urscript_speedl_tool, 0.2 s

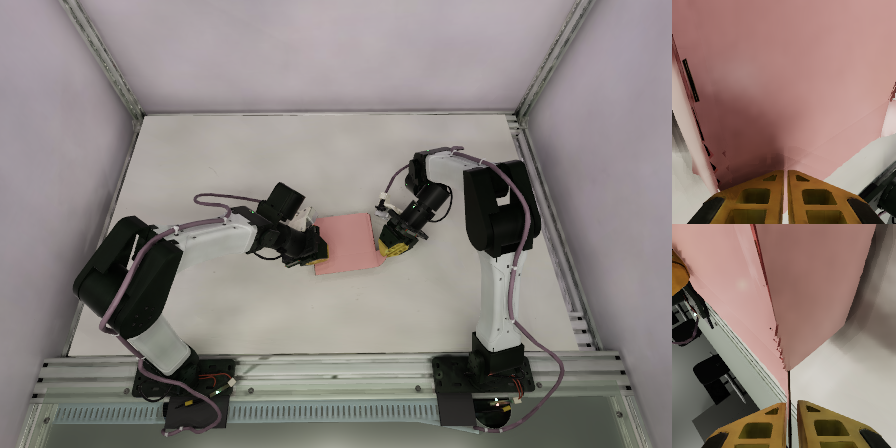R 114 797 373, -60 58 -55, 64 76 10, 3. L -28 800 363, 64 77 2, 77 -64 5, 0. Camera 852, 0 87 49, 100 0 0

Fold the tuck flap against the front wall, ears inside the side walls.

speedl(in_tool([0.006, 0.003, 0.000, -0.01, 0.02, -0.03]), a=5) # right
rq_move(214) # right
speedl(in_tool([0.009, -0.006, 0.001, 0.04, 0.05, -0.01]), a=5) # left
rq_move(255) # left
